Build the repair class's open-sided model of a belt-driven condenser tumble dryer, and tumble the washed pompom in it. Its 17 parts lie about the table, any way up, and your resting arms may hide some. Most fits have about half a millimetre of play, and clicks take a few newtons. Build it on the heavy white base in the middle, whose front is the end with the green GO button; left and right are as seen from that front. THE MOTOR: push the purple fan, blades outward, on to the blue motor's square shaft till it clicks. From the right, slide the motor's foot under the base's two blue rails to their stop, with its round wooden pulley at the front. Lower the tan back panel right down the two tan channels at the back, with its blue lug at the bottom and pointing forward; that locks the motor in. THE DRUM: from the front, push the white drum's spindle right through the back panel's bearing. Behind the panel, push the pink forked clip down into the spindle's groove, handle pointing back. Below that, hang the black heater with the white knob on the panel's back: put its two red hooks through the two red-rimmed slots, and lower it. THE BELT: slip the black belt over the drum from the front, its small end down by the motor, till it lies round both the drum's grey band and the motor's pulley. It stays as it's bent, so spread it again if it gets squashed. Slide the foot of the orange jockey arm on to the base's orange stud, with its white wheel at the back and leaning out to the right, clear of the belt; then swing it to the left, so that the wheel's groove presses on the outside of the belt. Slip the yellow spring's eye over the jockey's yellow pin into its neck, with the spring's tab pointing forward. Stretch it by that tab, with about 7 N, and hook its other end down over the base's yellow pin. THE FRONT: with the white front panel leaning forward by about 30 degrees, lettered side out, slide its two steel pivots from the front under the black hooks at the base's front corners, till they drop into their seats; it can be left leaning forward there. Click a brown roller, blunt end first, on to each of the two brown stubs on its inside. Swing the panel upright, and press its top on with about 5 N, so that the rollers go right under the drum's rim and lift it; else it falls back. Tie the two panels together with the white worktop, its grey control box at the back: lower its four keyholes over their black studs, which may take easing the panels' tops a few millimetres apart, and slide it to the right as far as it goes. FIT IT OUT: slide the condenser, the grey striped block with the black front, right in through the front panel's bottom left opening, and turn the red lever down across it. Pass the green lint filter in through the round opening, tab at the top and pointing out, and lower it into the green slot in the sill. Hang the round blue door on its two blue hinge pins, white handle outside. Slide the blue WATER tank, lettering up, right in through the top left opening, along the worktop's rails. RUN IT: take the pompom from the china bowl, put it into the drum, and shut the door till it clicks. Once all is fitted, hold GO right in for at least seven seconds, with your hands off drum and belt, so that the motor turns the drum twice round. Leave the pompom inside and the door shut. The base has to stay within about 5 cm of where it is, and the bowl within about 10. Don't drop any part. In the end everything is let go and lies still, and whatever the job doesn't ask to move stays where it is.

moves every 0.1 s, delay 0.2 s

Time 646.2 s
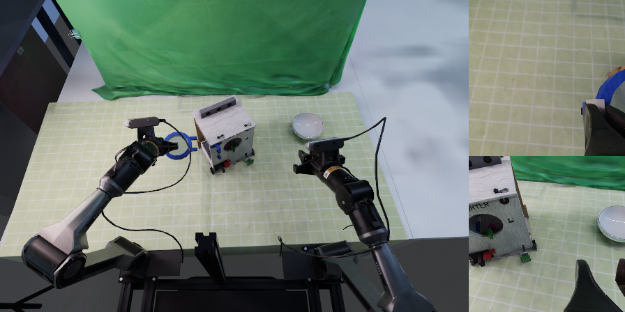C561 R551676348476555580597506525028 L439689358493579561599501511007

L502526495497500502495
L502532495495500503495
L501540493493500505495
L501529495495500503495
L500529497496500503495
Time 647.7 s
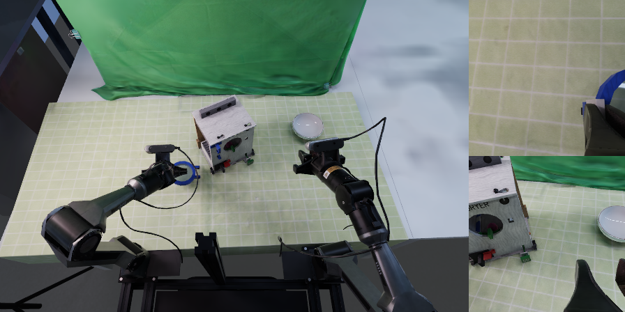C561 R551676348476555580597506525028 L439720353482586548598514511007

L500511500
L500510500
L500507500
L500504500
L500502500
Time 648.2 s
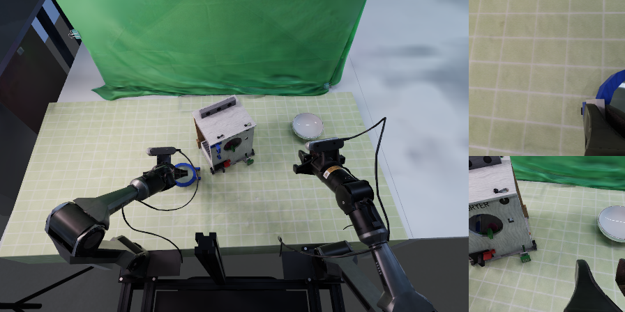C561 R551676348476555580597506525028 L439723353482586548598514511007

L499502499
L499502499
hold
hold
hold
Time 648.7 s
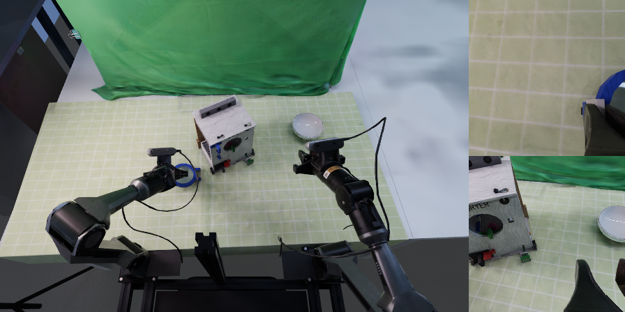C561 R551676348476555580597506525028 L439724353483586548598514510007

hold
L500503500
L501505499
L501507499
L501507499
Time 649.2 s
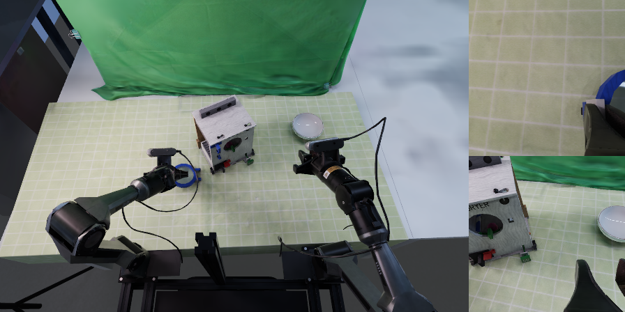C561 R551676348476555580597506525028 L439725352483586548599513511007

L501508500
L501505500
L501503500
hold
hold
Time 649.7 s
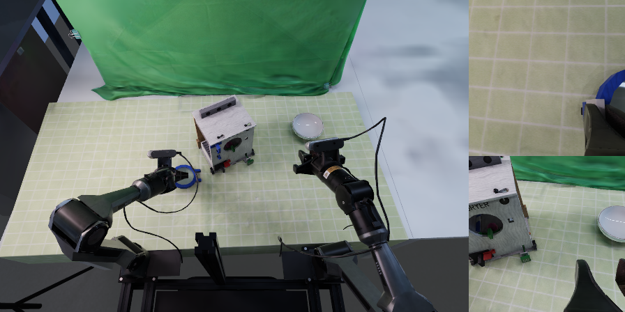C561 R551676348476555580597506525028 L439727353483586548598513511007

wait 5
L500500500500500500514
L500500500500500500512
L500500500500500500508
hold
hold
hold
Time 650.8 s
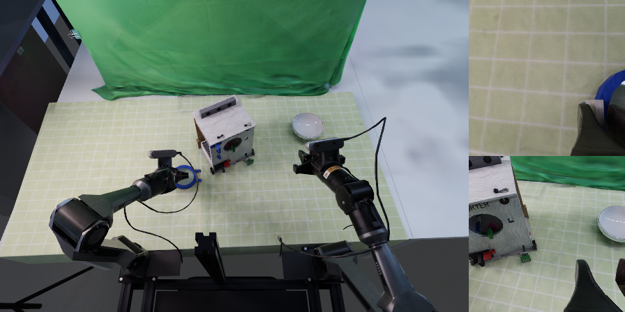C561 R551676348476555580597506525028 L439727352483586548598513511018

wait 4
L500497498
L500494496
L502487492
L503480489
L502475487
L502472488499498500500
L500464490499500497500
L499458491499503495500
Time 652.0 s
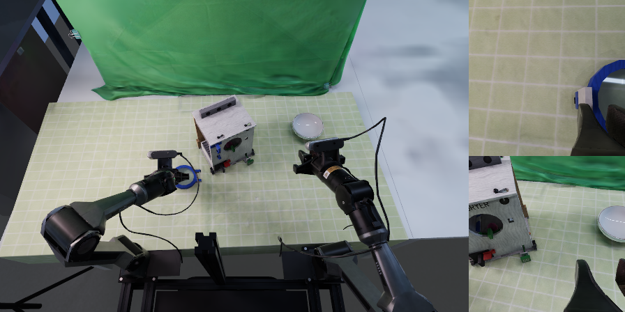C561 R551676348476555580597506525028 L441720349484586549599513510018

L499464493499504495500
L498463494500506494500
L498460494501507493500
L498459494502508493500
L499457494504510493500
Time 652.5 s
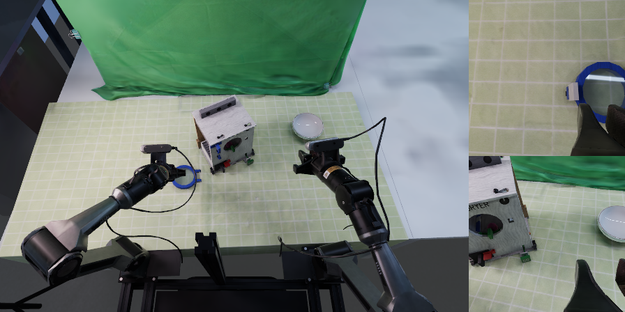C561 R551676348476555580597506525028 L441705346494587550600505503018

L500456494506512493500
L500455493507512493500
L501454492509513494500
L501453491511513495500
L501457492511512496500
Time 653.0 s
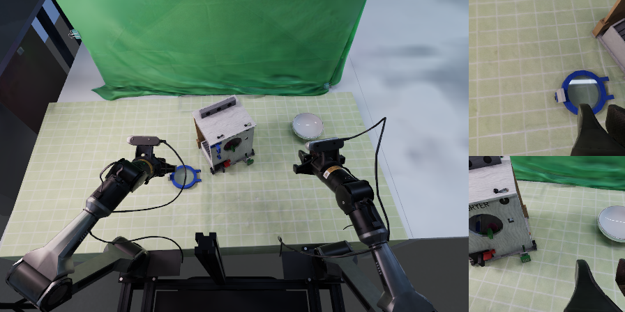C561 R551676348476555580597506525028 L441689344510582556599496488018

L501457490512512498500
L502456489513512498500
L501461489512510499500
R495498496500498503500 L501474493508507499500
R490496492500496505500 L501486496504503499500
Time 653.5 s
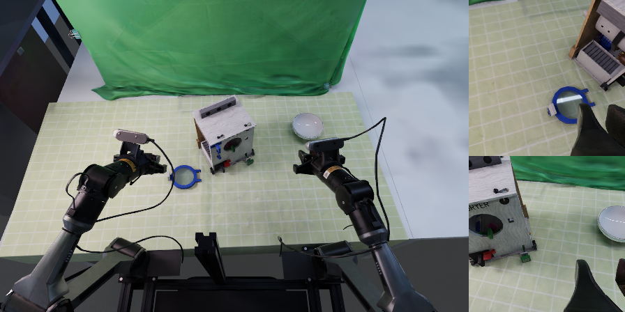C561 R551676348476555580597506525028 L441672341522571566596497471018

R479495492499489501500 L501492497
R471496493498484495500 L501494498
R468498496498480490500 L499494498
R468500499498479487500 L500494498
R470506502497480484500 L500495499
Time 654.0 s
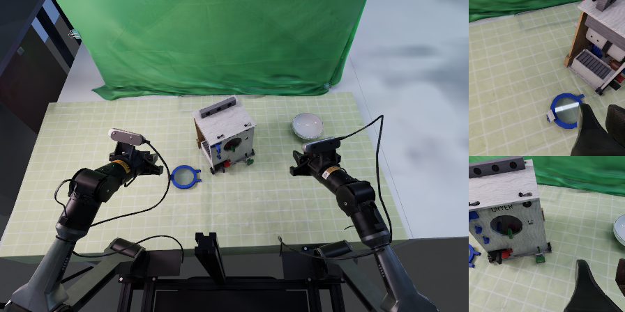C561 R542671345464553577592506539028 L441670340524569568595497469018

R470508503497480484500 L501497499
R470510503498481483500
R472510504499481482500
R472511504500481482500
R472511504500481481500
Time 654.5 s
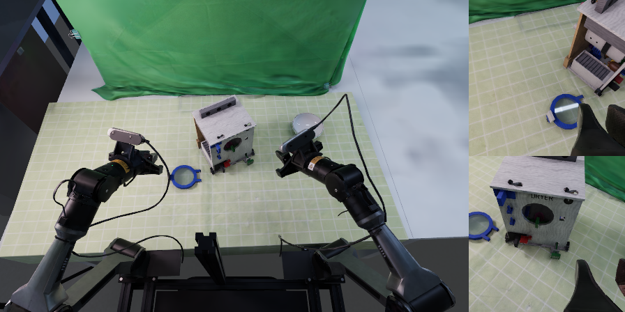C561 R530671347456561566578489562028 L441669340524569568595497469018

R474512503500482482500
R477513503500484484500
R482511502501487487500
R489509500500491491500
R491509500499493492500
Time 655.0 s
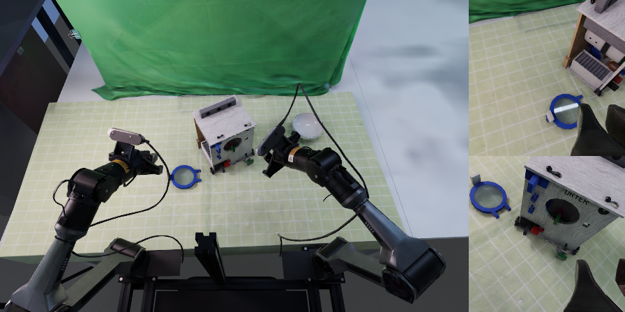C561 R519674349455569557557473578028 L441669340525569568595497469018

R492509500499494492500
R491509500499494492500
R492509500500494492500
R492509500500494493500
R493509500499494493500
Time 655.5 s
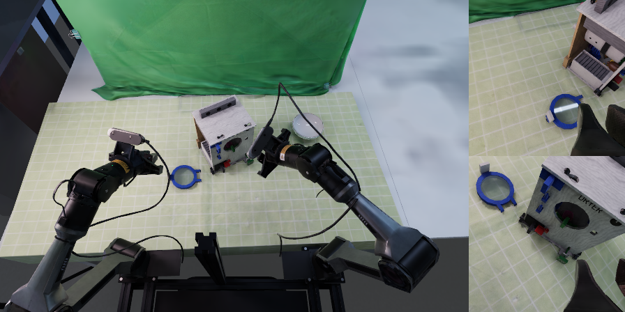C561 R515675349456571554548468582028 L441669340525569568595497469018

R494509500499494494500
R497508500499496495500
R498507499498498496500
R499507499498499497500
R500507499498499497500
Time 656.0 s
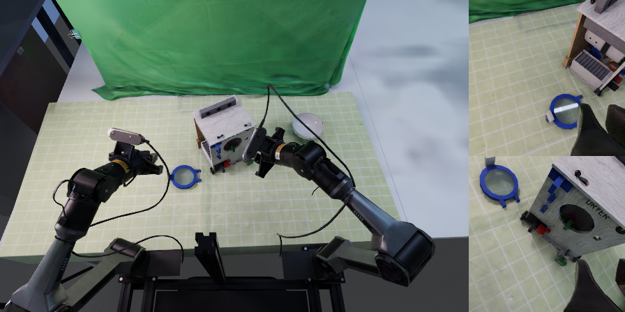C561 R513676349456573553542465584028 L441669340525569568595497469018

R500507499498499497500
R500507499498499497500
R500506499
R501503500
hold
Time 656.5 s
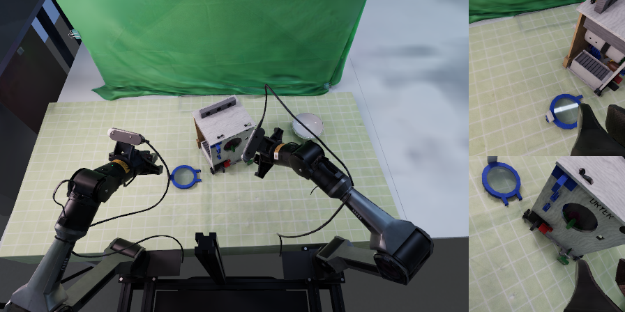C561 R513677349457574551541465585028 L441669340525569568595497469018

hold
hold
hold
R489503501502494496500
R479506501503488491500
R472509500504484487500
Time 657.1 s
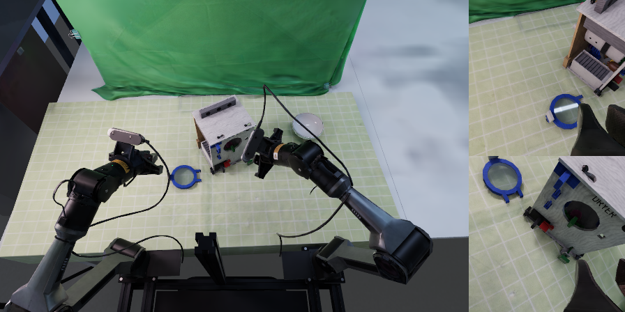C561 R512678349457575551539464585028 L441669340525569568595497469018

R470510500505482485500
R470511500506482484500
R470511499506482485500
R470512498506482485500
R470512498507482485500
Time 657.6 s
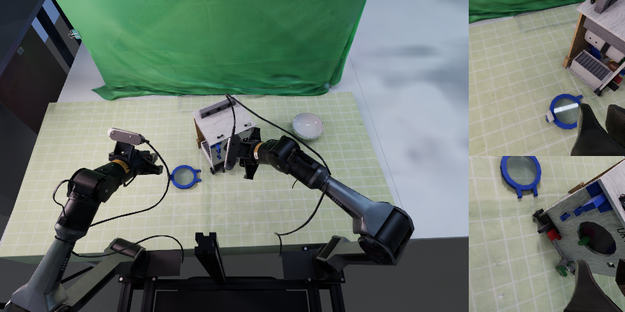C561 R499682349461580545508454589028 L441669340525569568595497469018

R470513497507482485500
R470513497507482485500
R470513496508482485500
R469514495508482486500
R470515494508482486500
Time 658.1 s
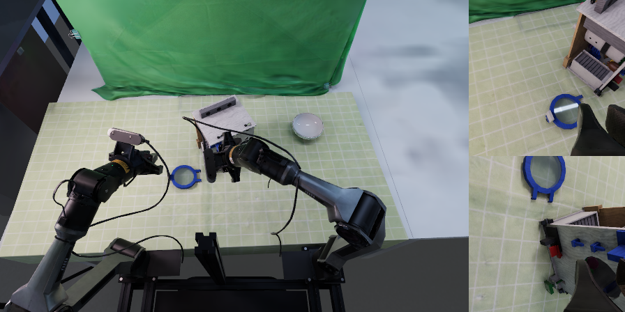C561 R486688348466584543475448582028 L441669340525569568595497469018

R470515494508482486500
R470515493509483486500
R470515492509483486500
R471516492510483486500
R471516492510482486500
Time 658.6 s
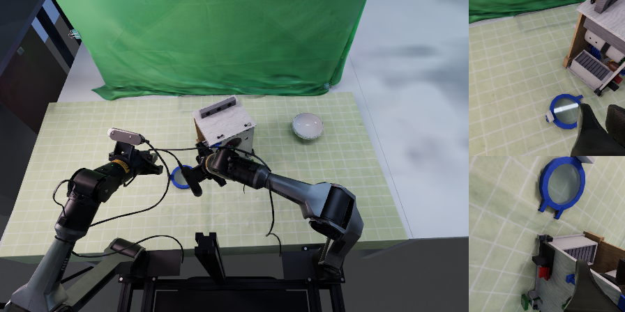C561 R472695345471585544445448565028 L441669340525569568595497469018

R472517492510483486500
R472517491510483486500
R473517491511483486500
R473517491511483486500
R474517492512484486500
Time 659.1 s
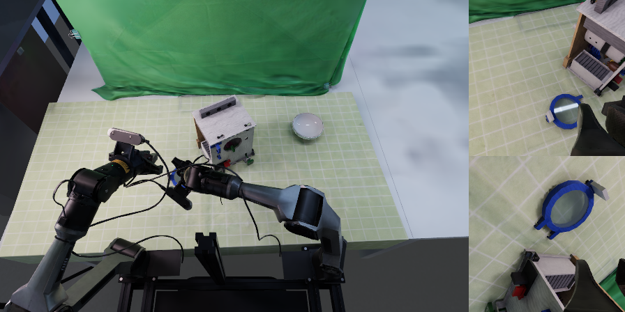C561 R460703341476584548421454541028 L441669340525569568595497469018

R474517493512484486500
R476517495513484486500
R477517496513484486500
R479517500513486486500
R481515503513487486500
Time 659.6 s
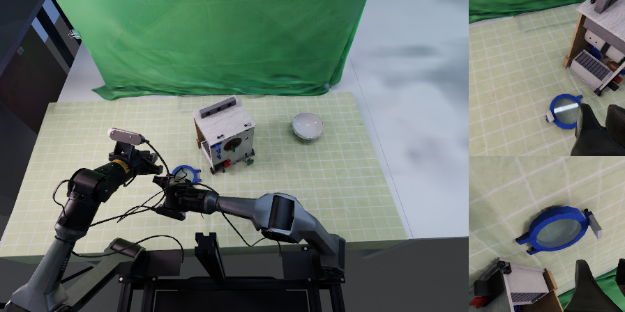C561 R448712338479580556407466513028 L441669340525569568595497469018

R487509504510491490500
R494505509508494492500
R497502512507496494500
R499500513506497495500
R500500512505498496500
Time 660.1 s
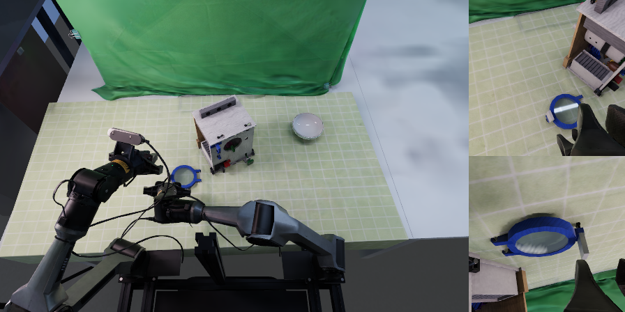C561 R441718340480575563402478495028 L441669340525569568595497469018

R500501511505499496500
R501500512505499496500
R502500513504499496500
R502500513504499496500
R503499511503500498500
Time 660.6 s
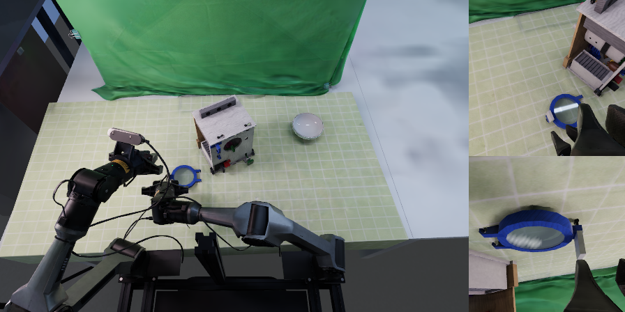C561 R440719342481572566402484490028 L441669340525569568595497469018

R503498508
R503498505
R503498504
R503498504
R503498504
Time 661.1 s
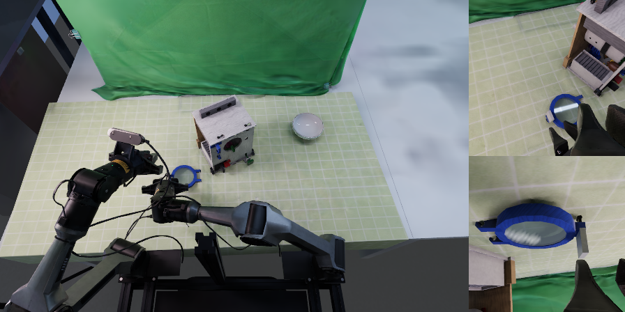C561 R440720344482571568402486488028 L441669340525569568595497469018

R503498504
R503498503
R502499501
hold
hold
hold
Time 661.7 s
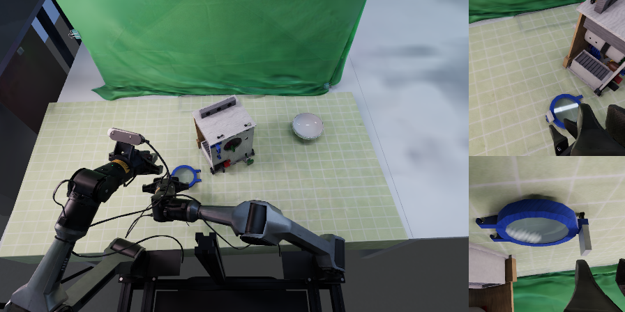C561 R440719345482571568402486489028 L441669340525569568595497469018

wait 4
R498504506
R497510511501500500500
R497510511
R496513512
R494514511
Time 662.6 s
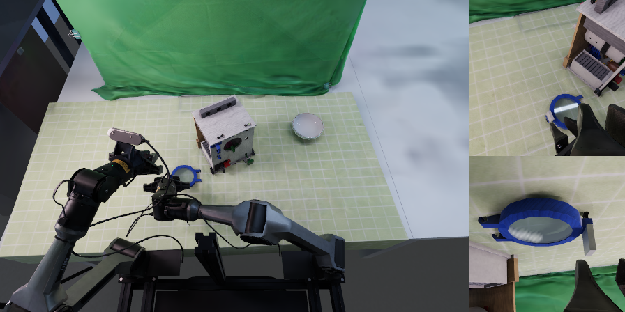C561 R441721347484571569401487490028 L441669340525569568595497469018

R492512510
R493511509501500501500
R493510508
R493509507
R494510507
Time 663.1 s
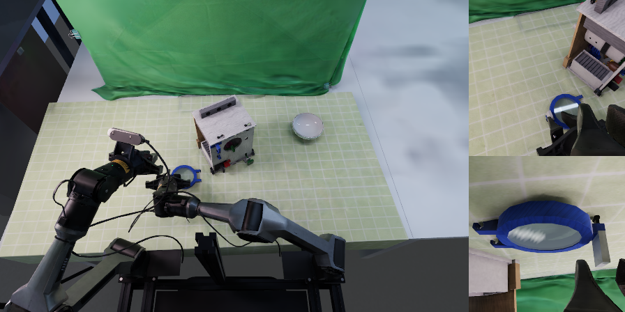C561 R441724351485570570401488491028 L441669340525569568595497469018

R494510508
R495508506
R495506504
R495504502
R495504501
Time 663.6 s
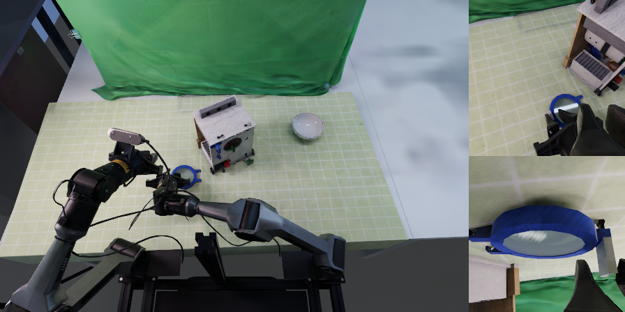C561 R440727353486570570401488492028 L441669340525569568595497469018

R495504501
R495504501
R496503501
R497502501
hold
hold
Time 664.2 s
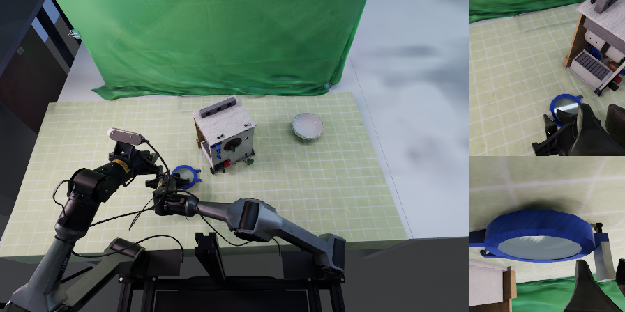C561 R439728353484570570401487491028 L441669340525569568595497469018

hold
hold
R500500500499500500472
R500500500499500500472
R501500500499500500486
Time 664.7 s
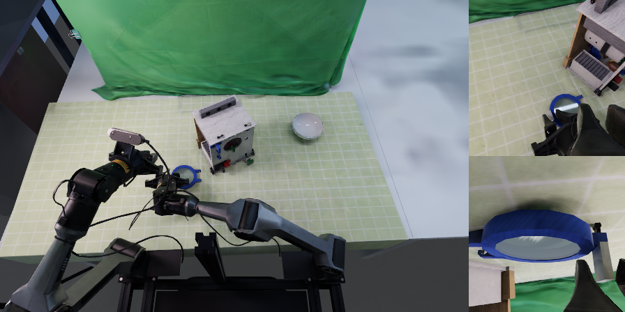C561 R439728353484570570401487490015 L441669340525569568595497469018

R501501499499500500495
R501501499500500500495
R501501499500500500495
hold
hold
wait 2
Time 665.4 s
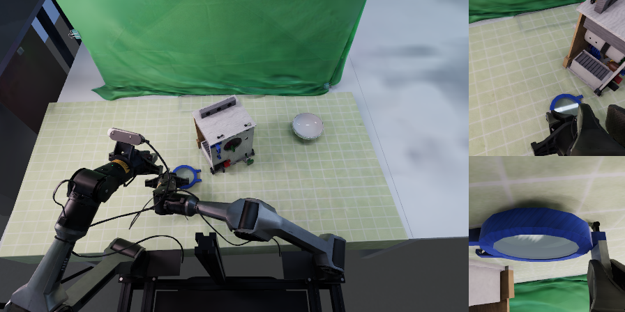C561 R439727354483570570401487490007 L441669340525569568595497469018

hold
R501497499
R500493499
R501485499
R501476499
R503468495498504504495
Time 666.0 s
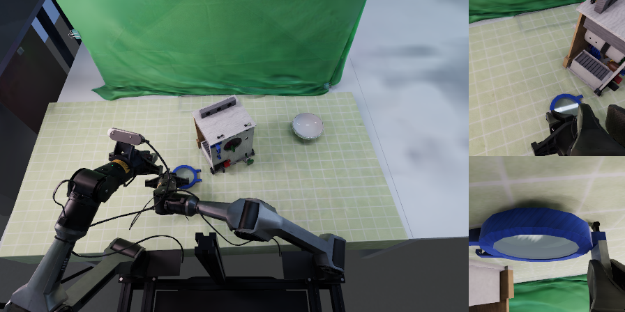C561 R439727353483570569401487490007 L441669340525569568595497469018

R505461492497507509495
R509462488495511514495
R513468485494515517495
R516477482493516518495
R517483481492517518495
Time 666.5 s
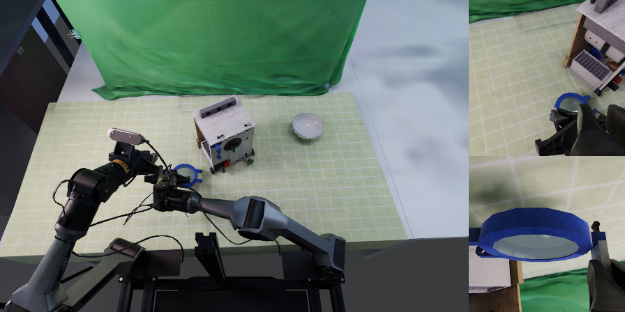C561 R442717351484572568403477501007 L441669340525569568595497469018

R518485482492517519495
R517485483493516520495
R518485484493517520495
R519486485493517520495
R521487487494517519495
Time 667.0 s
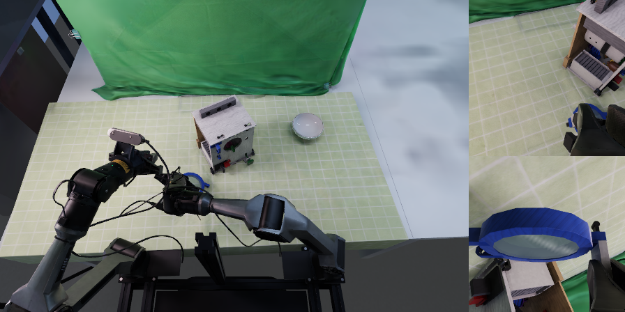C561 R452714344485575564413459528007 L441669340525569568595497469018

R522487489494517519495
R523487491495517519495
R524487493496517519495
R526486497497518520495
R527486500497518520495
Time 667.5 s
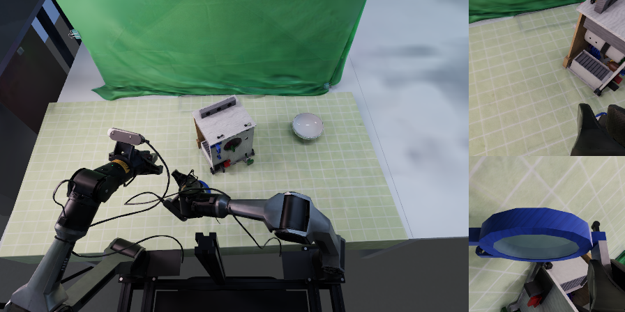C561 R464712340484577561435445553007 L441669340525569568595497469018

R527484503498518520495
R527484506499518520495
R517486506500512514495
R515486508500511513495
R514486508501510512495
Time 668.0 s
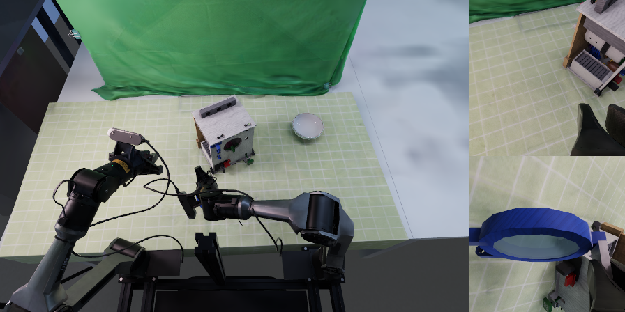C561 R476709339482575563464435567007 L441669340525569568595497469018

R515486508500511513495
R509488507501508510495
R507489507501506509495
R506489506501505508495
R506489506501505508495
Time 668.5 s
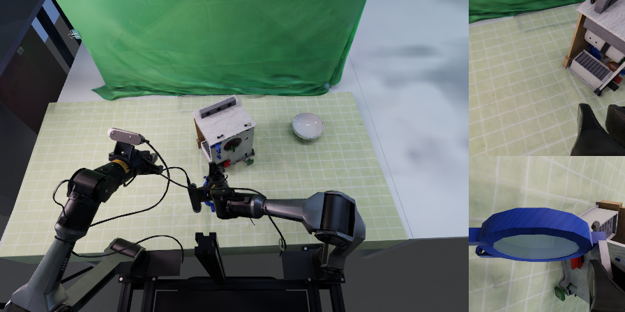C561 R482707341481574565480432571007 L441669340525569568595497469018

R505489506501506508495
R505489506501506507495
R505489506501505507495
R505489505501504507495
R502491505501503505495
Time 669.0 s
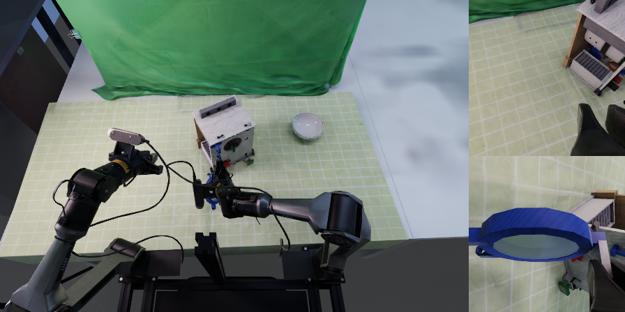C561 R486705343481573566490432572007 L441669340525569568595497469018

R499492504501502504495
R497492503501501503495
R497492503
R497492503
R497492503
